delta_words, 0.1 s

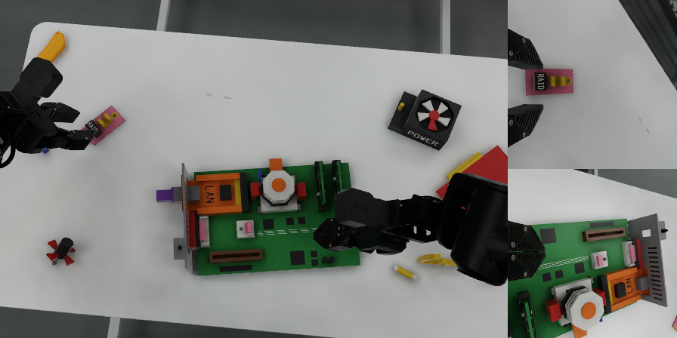R 122 1072 221, -57 82 5, 10 1 99, 0. L -325 1083 433, 39 86 33, 66 0 -75, 44. Camera 1158, 0 95 31, 100 0 0

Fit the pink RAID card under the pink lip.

R right 0 L right 2 down 9 away 7 ccw 1
